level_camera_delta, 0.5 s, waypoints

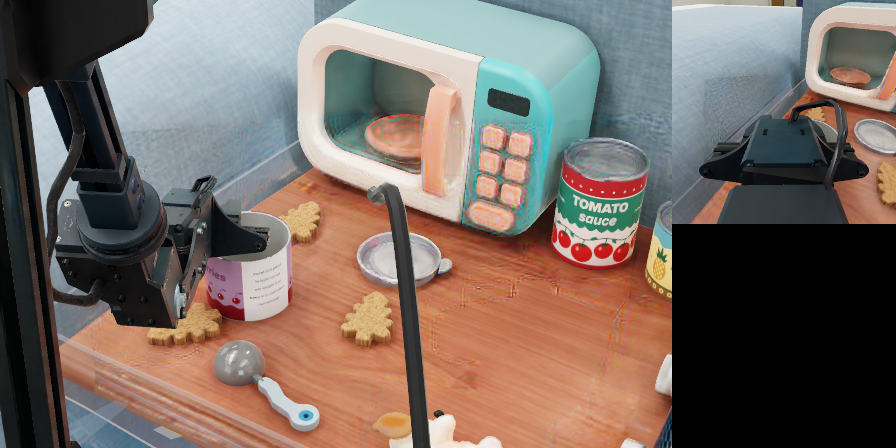R -91 423 622, 10 29 95, 99 1 -10, 23. Camera 495, 0 57 82, 100 0 0

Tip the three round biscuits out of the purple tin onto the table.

R502514508500500500477
